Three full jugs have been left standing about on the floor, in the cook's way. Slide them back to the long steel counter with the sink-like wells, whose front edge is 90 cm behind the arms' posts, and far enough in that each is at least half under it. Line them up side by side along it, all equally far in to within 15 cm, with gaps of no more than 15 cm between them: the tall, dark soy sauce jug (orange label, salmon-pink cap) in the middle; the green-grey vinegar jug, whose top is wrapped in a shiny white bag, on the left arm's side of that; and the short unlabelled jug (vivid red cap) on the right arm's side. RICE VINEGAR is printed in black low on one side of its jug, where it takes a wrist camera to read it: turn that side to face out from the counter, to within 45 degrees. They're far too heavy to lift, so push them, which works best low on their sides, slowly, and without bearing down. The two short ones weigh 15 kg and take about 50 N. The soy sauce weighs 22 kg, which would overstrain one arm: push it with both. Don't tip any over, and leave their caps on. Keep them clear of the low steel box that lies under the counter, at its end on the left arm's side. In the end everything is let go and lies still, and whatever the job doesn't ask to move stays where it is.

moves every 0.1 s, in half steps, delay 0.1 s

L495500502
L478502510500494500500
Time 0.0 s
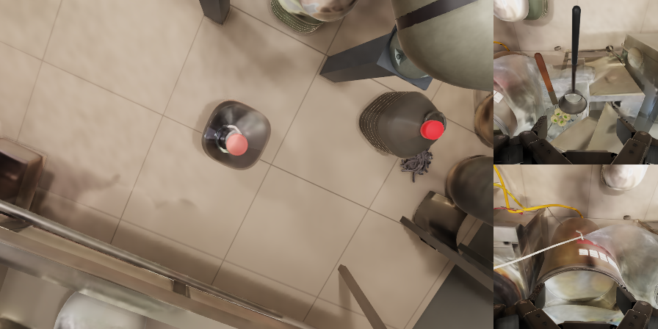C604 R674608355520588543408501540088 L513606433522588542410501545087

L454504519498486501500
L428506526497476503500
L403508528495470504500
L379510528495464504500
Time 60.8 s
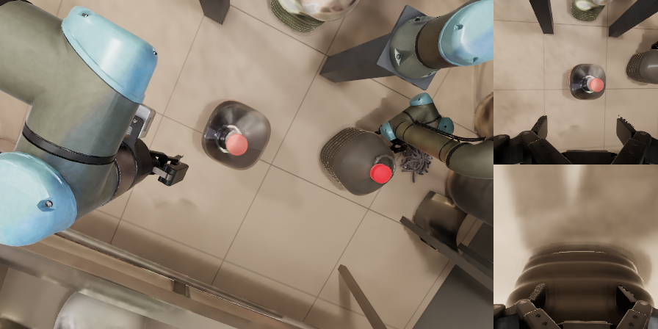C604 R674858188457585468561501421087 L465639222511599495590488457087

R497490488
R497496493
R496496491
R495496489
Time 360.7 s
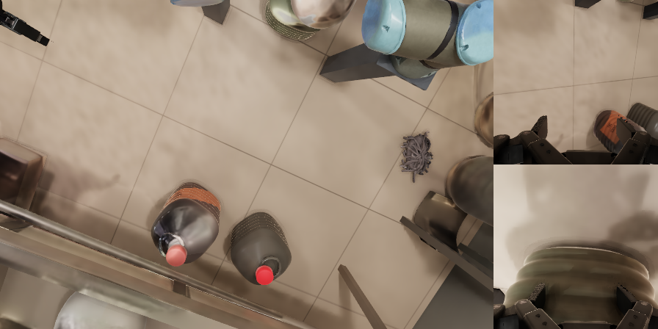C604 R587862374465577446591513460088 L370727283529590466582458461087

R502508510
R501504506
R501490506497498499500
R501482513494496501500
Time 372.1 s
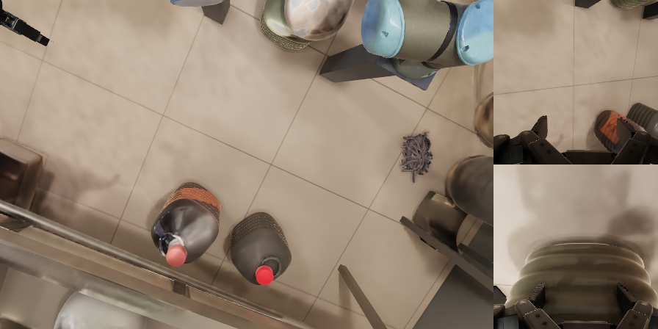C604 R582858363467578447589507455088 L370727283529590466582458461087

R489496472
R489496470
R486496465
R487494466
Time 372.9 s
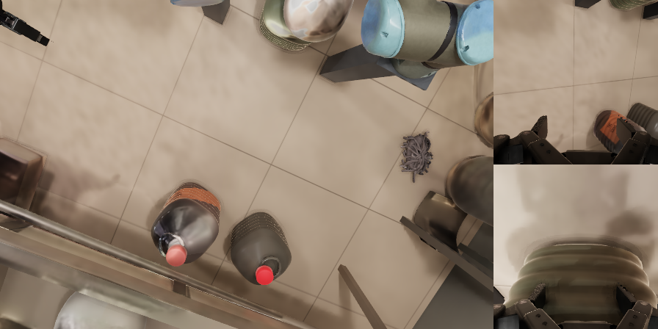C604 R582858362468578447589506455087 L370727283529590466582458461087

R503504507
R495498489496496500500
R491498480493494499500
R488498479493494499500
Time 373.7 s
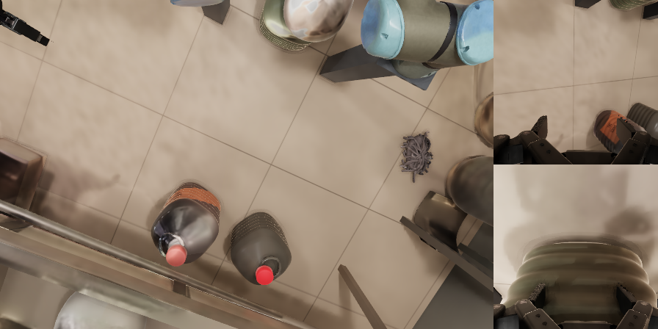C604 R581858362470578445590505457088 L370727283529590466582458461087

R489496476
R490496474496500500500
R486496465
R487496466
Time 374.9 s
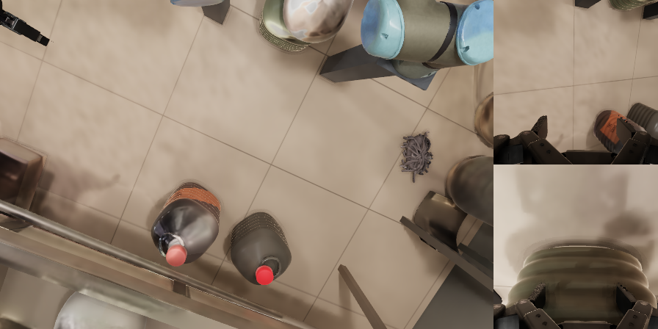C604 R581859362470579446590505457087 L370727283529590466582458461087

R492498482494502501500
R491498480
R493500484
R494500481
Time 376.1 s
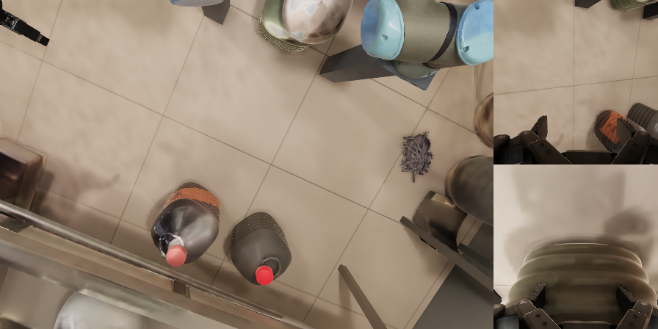C604 R580858360471578445590503456088 L370727283529590466582458461087

R487494466
R500500500500500500500
R500500500500500500500
R506508508
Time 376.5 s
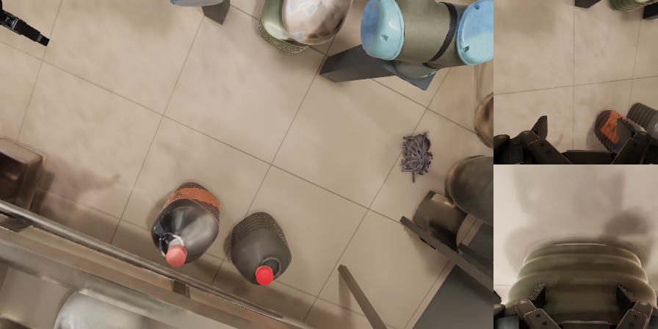C604 R580858360471579446590503456087 L370727283529590466582458461087

R502504510
R502504505
R498498490498502501500
R495498478497504503500
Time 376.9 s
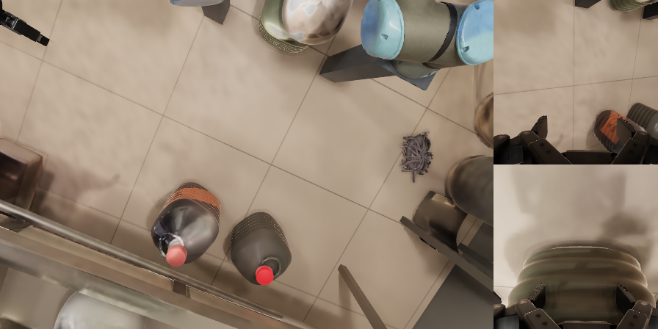C604 R581858361471578445590503456087 L370727283529590466582458461087

R493498479
R495500485
R494500483
R494498481
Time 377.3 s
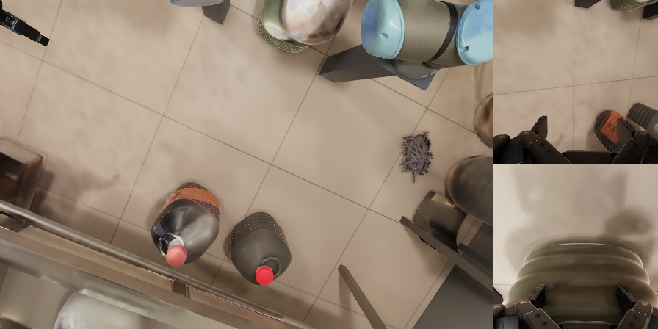C604 R580858359469578446589504455088 L370727283529590466582458461087

R493498479
R491496475495500498500
R490496474
R489496472
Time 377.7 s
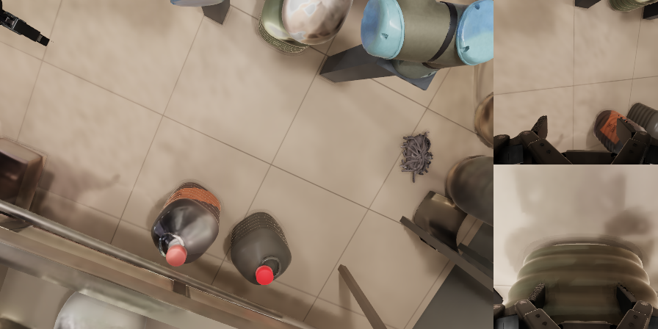C604 R580858359470579446589503455088 L370727283529590466582458461087

R490496469
R487496466
R488498464495500498500
R485496463
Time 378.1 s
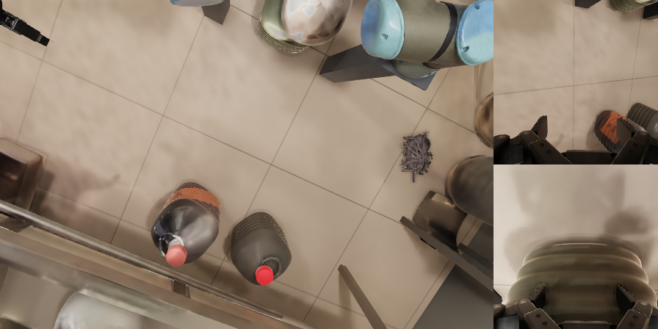C604 R580858359470579446589503455087 L370727283529590466582458461087

R486498460
R485494463
R483496453493502499500
R500500500500500500500
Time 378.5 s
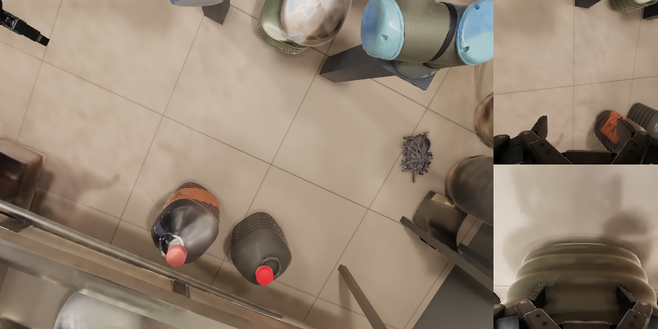C604 R580858359471580447589503455088 L370727283529590466582458461087

R500500500500500500500
R501498506
R503500512
R502500504
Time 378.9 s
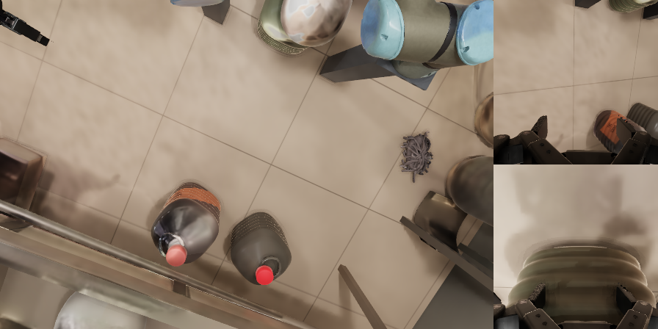C604 R580858359471580448589503455087 L370727283529590466582458461087

R499498494496502502500
R496496482493504503500
R494498481493504503500
R495500485
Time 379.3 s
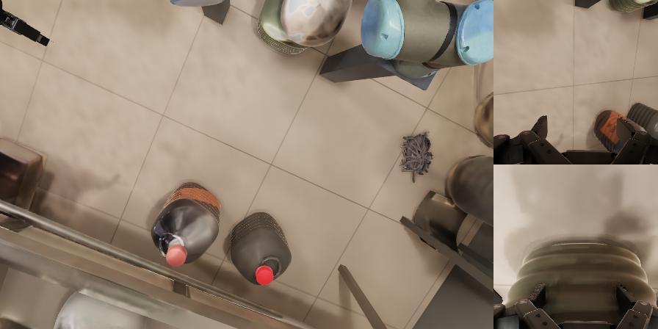C604 R580858358469578446588503453087 L370727283529589466582458461087

R495500485
R495500480
R495498478
R494496476
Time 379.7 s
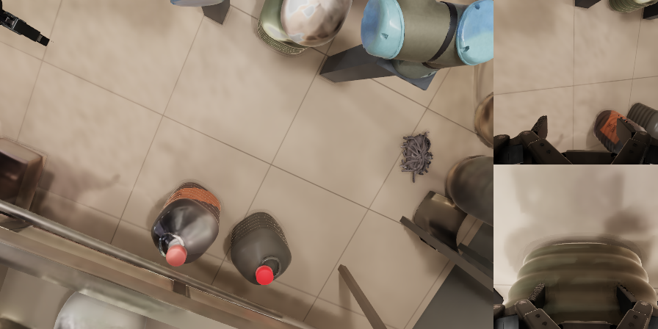C604 R580858358469579447588503453088 L370727283529589466582458461087

R492496473496500500500
R491496471
R489496472497500497500
R489496470
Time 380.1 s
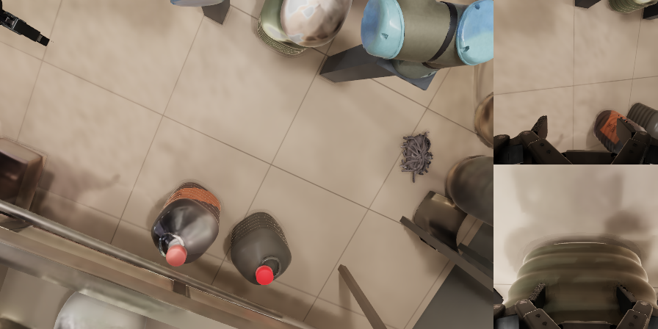C604 R580857358469579447588503453088 L370727283529589466582458461087

R486496460
R486494465
R500500500500500500500
R500500500500500500500
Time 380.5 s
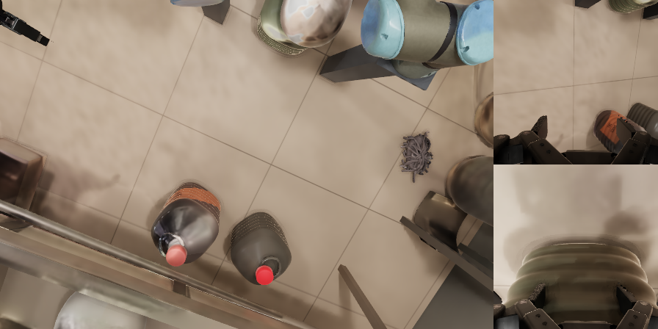C604 R580857357470580448588503453087 L370727283529589466582458461087

R503506503
R502504505
R502504505
R498500490496502502500
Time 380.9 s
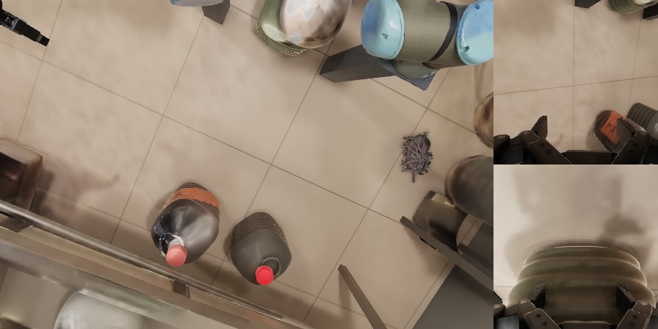C604 R580858358470580448588503453087 L370727283529589466582458461087

R495498480494502501500
R495498478
R495498485
R496498482
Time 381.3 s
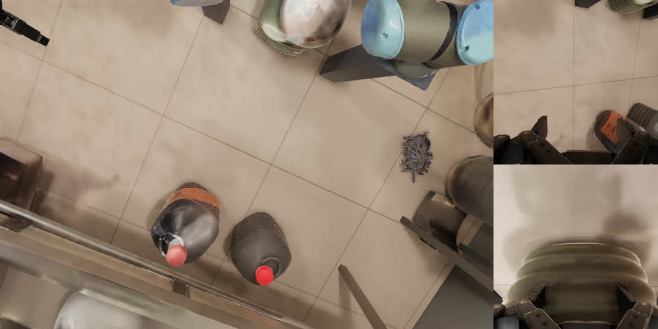C604 R580858356469579447588502452088 L370727283529589466582458461087

R495498478
R494496476
R492496473
R489496472
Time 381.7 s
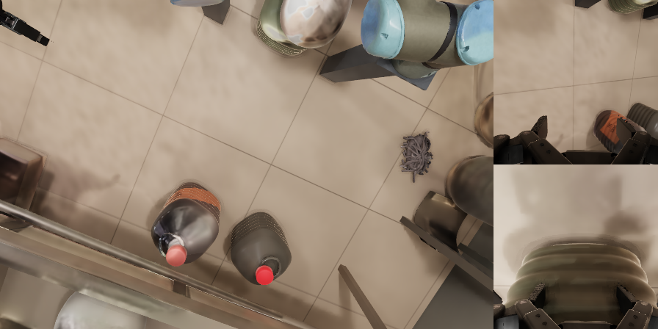C604 R580858356469579448588503452088 L370727283529589466582458461087

R489496472
R489496472
R489494472
R489494470496500500500
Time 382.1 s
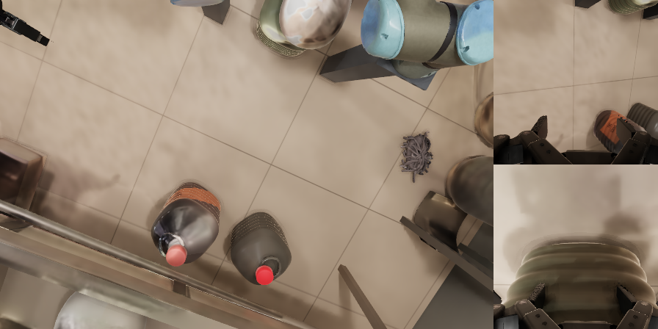C604 R579857355469579448588503452088 L370727283529589466582458461087

R489494470
R489496470
R489496470
R489496470
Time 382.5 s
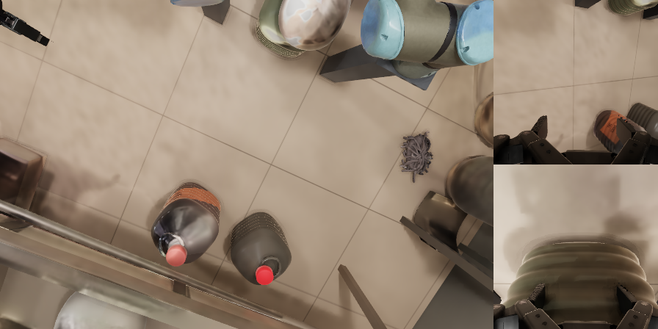C604 R579857354470580448588502452088 L370727283529589466582458461087

R489494470494502501500
R489494470
R488494464
R486494465
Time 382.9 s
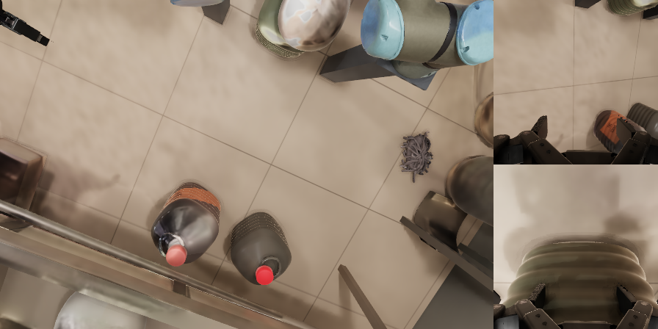C604 R579856354470580448588502452087 L370727283529589466582458461087

R483494453493500499500
R482492460
R483494453493500499500
R482492460
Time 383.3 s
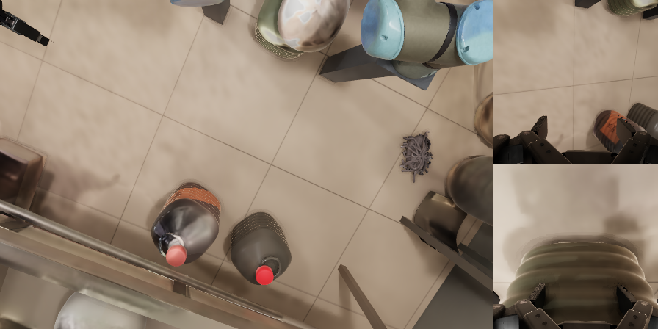C604 R578856353470580448588501452087 L370727283529589466582458461087

R481494454494500501500
R482492460
R500500500500500500500
R500500500
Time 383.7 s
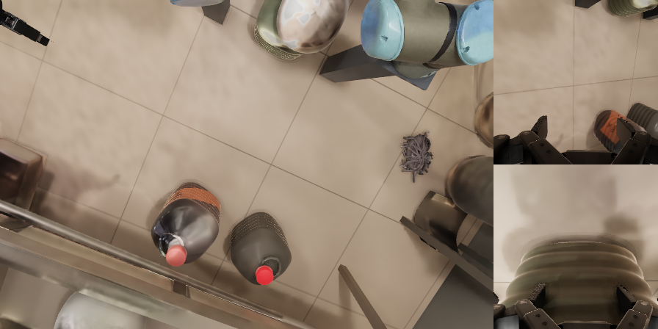C604 R578856351471581449587501451087 L370727283529589466582458461087

R506506504
R502504505
R502504505
R496498491496500500500
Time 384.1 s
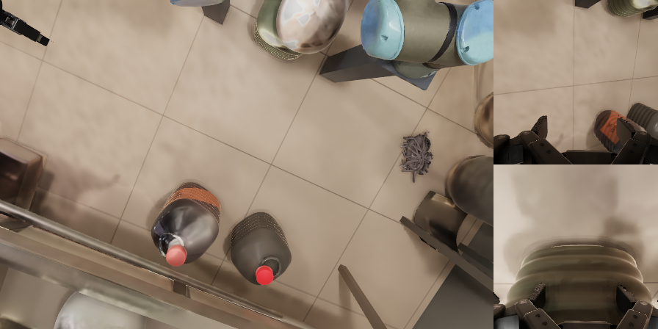C604 R578857352470581449587501451087 L370727283529589466582458461087

R491498480492500501500
R491498480493500503500
R493498485
R493498484
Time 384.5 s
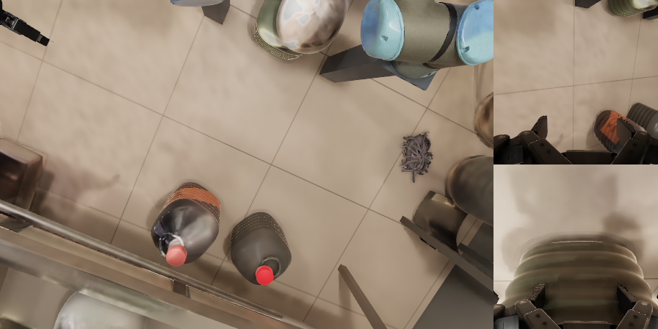C604 R578856350470579446587501452088 L370727283529589466582458461087

R492498482
R490496478
R489496476
R488494473
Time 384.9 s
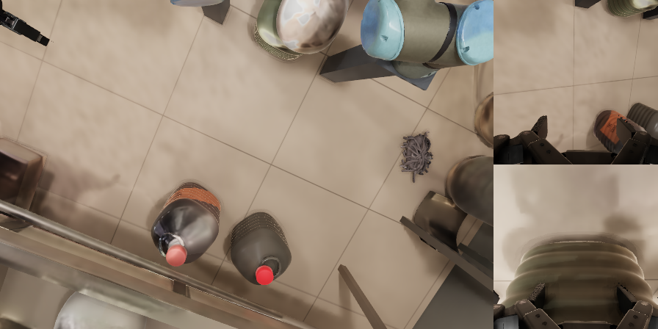C604 R577856350470579447587501452088 L370727283529589466582458461087

R488494473
R487494471
R489494472496500500500
R489494472
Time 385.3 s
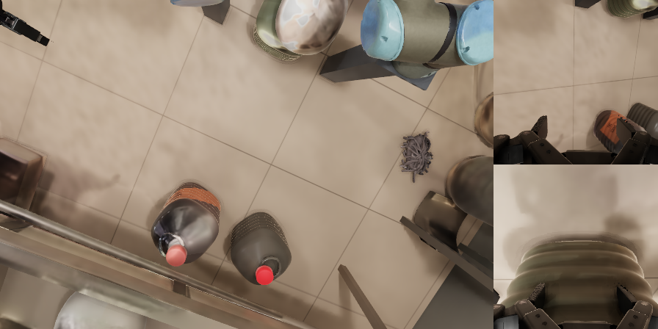C604 R577856349470580448587501451088 L370727283529589466582458461087

R489496470
R485494463
R485494467
R483494457
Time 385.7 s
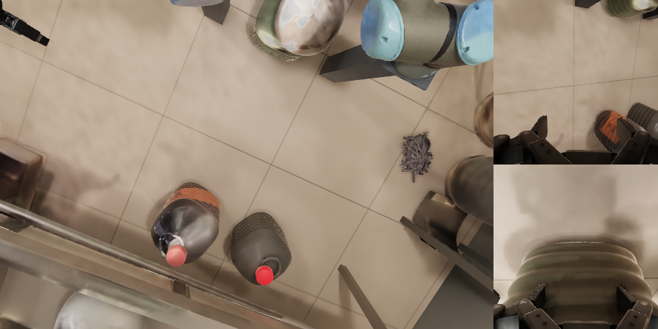C604 R577856349470580448587501451088 L370727283529589466582458461087

R483492462
R481494454494500501500
R479492459
R479494453494500501500
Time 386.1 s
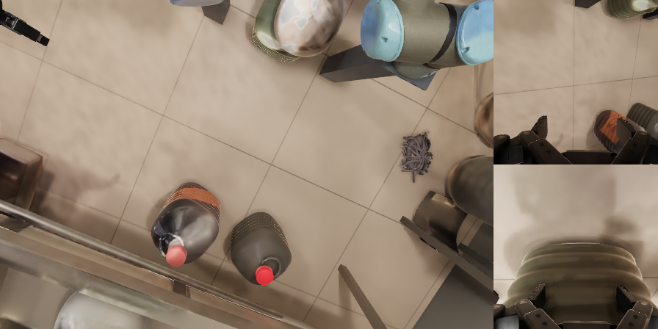C604 R576856348470580448587501451087 L370727283529589466582458461087

R478492462
R478492451492500501500
R477492460494500501500
R477492449492500501500
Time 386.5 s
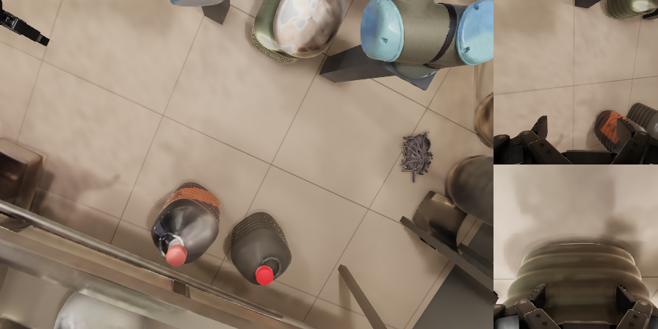C604 R576856346471580448588500452087 L370727283529589466582458461087

R475492459493500503500
R479494453493500503500
R478490462495500502500
R500500500500500500500
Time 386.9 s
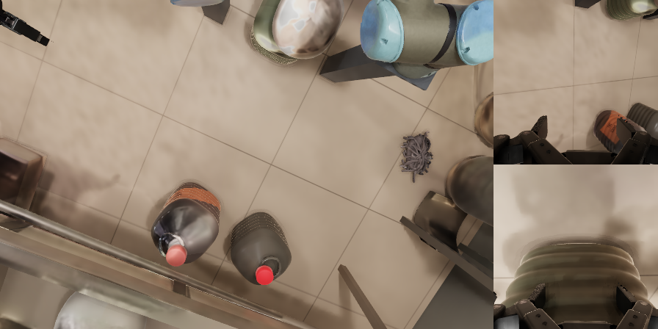C604 R575855345471580448588500452087 L370727283529589466582458461087

R500500500
R508504503
R503502503
hold
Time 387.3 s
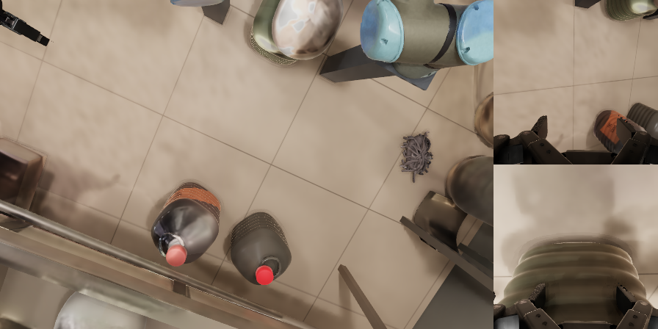C604 R575855345471581448588500452087 L370727283529589466582458461087

R494498492496496502500
R486496484492492501500
R484496483494492501500
R487496486496494502500
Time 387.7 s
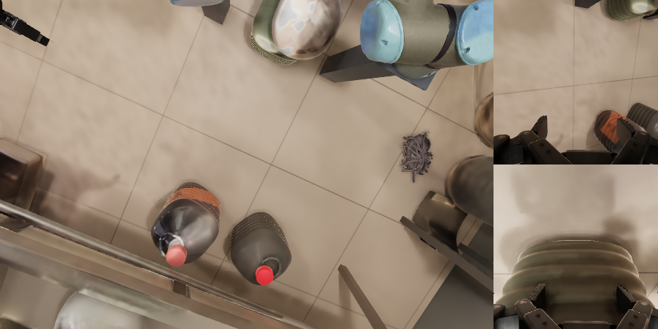C604 R575855345472580447588500453088 L370727283529589466582458461087

R482496480496494502500
R480496480496494502500
R486498473
R479496472
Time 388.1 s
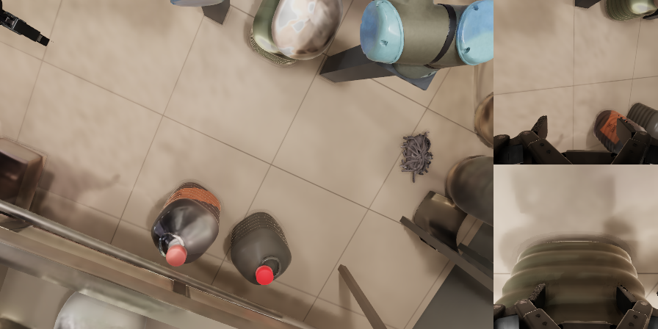C604 R574855345473580446589500455088 L370727283529589466582458461087

R492496473
R487496471
R500500500500500500500
R500500500
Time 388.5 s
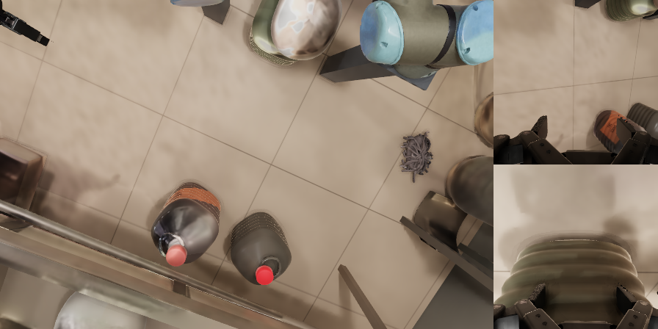C604 R573855344473580446590500456088 L370727283529589466582458461087

R505502502
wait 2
R493498494498498501500
R486496484496494500500
R484496485496494500500
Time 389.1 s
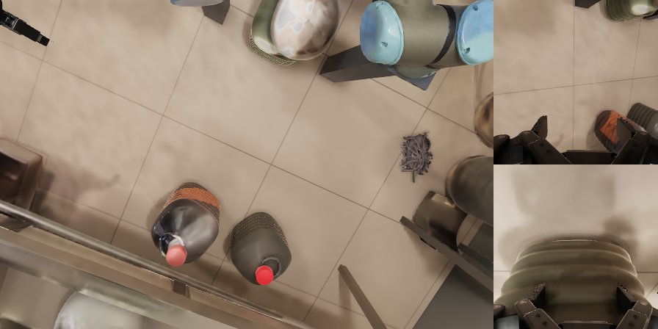C604 R572855344473580446590500456088 L370727283529589466582458461087

R487496482
R482496475
R481494473
R500500500500500500500
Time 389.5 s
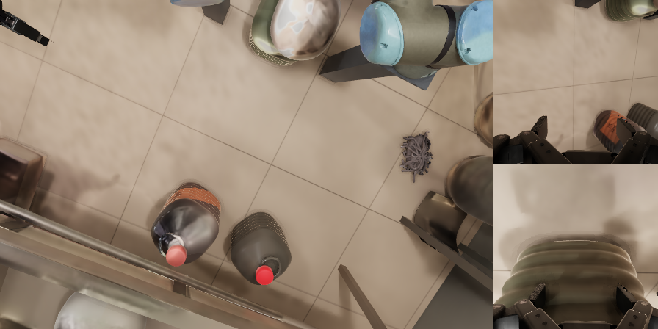C604 R572855344474579445590500457087 L370727283529589466582458461087

R500500500
R512506508
R505504506
R504504505
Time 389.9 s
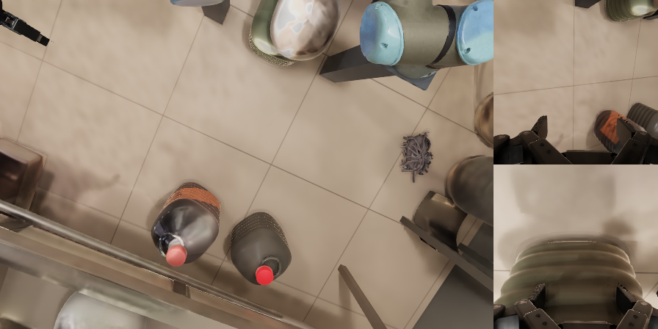C604 R573855345474580445590500457087 L370727283529589466582458461087

R494498492498498501500
R486496484496496502500
R485496482
R488498488
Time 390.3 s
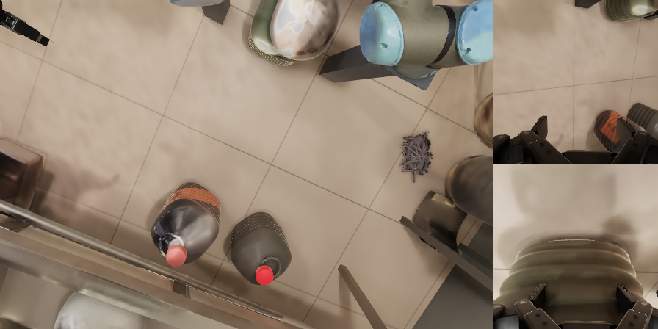C604 R572855343474579444591500458088 L370727283529589466582458461087

R492498486
R490496483
R490496478
R487496477
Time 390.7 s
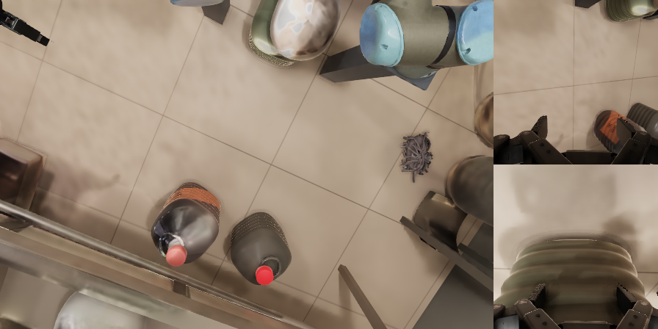C604 R571855344474579445591501458088 L370727283529589466582458461087

R486496469
R484496470
R491496471
R487494466
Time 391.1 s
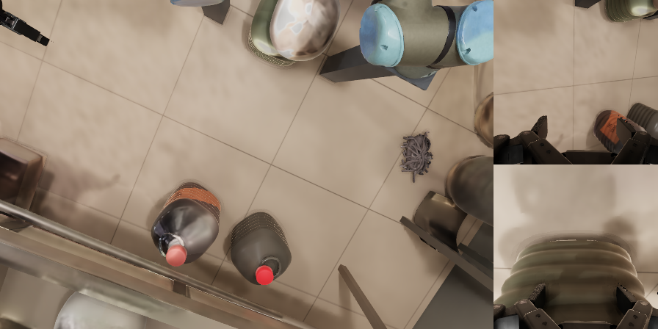C604 R571855343474580445591501458087 L370727283529589466582458461087

R485494463
R484494465
R500500500500500500500
R500500500
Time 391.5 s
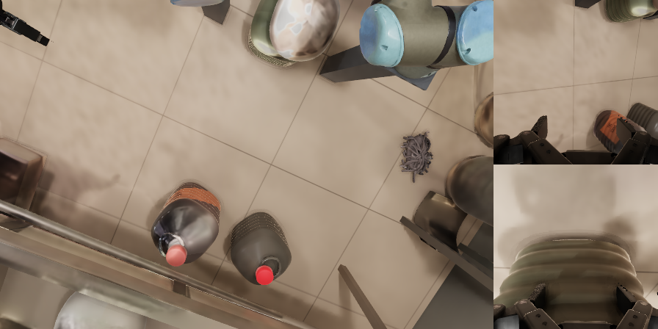C604 R571855343474580446591501458087 L370727283529589466582458461087

R506506504
R502504504
R502504505
R496504511497496499500
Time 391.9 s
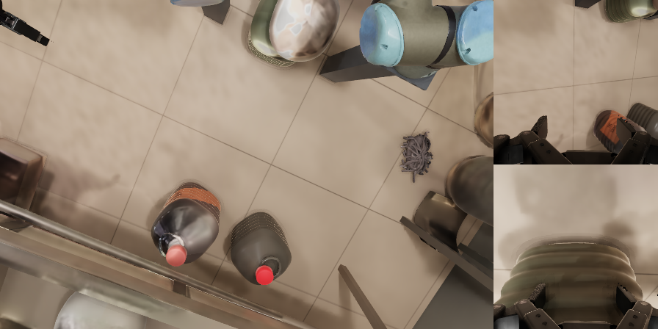C604 R571856343474580446591501458087 L370727283529589466582458461087

R491510519495494498500
R492510517496494500500
R488512508
R482512504
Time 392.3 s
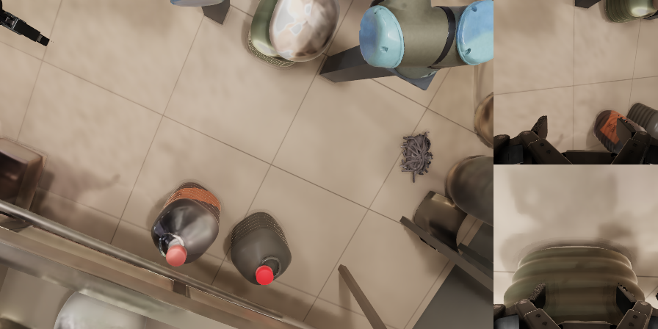C604 R570857346476579443592500461087 L370727283529589466582458461087

R482510499
R489504494
R493498484
R489498476
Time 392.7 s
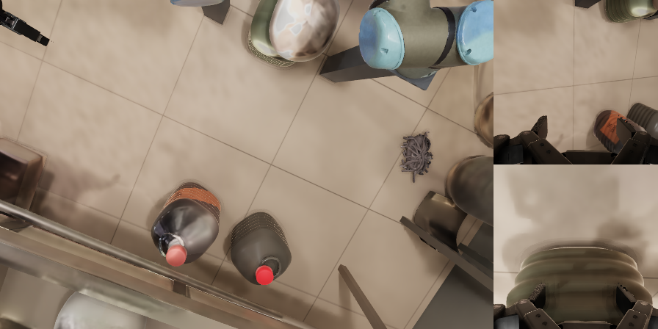C604 R568858346476579443592500461087 L370727283529589466582458461087

R490498478
R492498486
R492498482
R493496479
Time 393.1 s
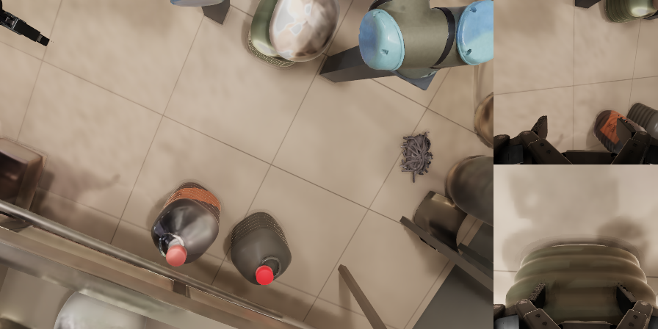C604 R567858344476580444592500461088 L370727283529589466582458461087

R492496477
R491496471
R489496472
R488496464
